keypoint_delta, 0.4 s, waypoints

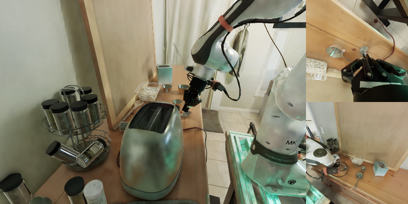R 158 375 674, -37 92 -11, 28 0 -96, 9. Camera 419, -1 44 90, 100 2 0

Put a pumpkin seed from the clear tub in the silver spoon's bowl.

R500510504503500493498499509
